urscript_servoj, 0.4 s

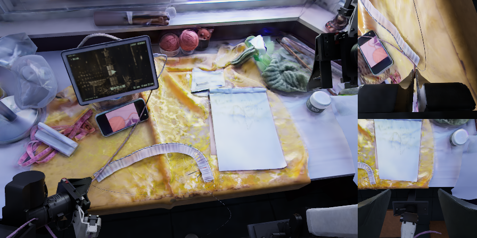R joints -11 85 111 -87 -6 -9, 275 -373 311, 50 1 -86, -1 -100 -2, 87. L joints -16 42 8 -14 30 106, 205 215 35, 43 -64 -64, -53 40 -75, 3. Camera 1 0 711, 49 -8 -87, -13 -99 2
servoj([-0.1958, 1.4810, 1.9446, -1.5185, -0.1040, -0.1521]) # right
rq_move(0) # right
servoj([-0.2784, 0.7372, 0.1462, -0.2456, 0.5188, 1.8492]) # left
rq_move(247) # left

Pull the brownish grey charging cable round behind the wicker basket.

servoj([-0.2821, 0.7346, 0.1542, -0.2510, 0.5099, 1.8249]) # left
rq_move(255) # left
